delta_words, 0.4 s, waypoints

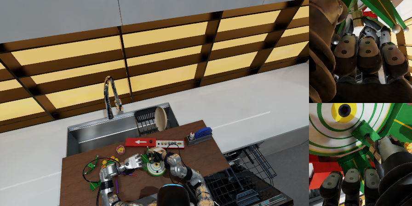R -34 917 325, -57 75 -34, 52 1 -85, 13, tips 14 -93 141, 11 -117 139, 12 -90 92, 28 -90 92, 44 -95 87. L -76 914 292, 44 86 24, 85 -49 20, 4, tips -4 105 129, -7 119 129, 0 97 84, 14 99 85, 28 102 82. Camera 1038, -1 78 63, 100 1 0

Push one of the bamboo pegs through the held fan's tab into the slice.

R down 4 tipaway 0 close 13t500500500m500500500 L right 0 close 4t500500500i500500500
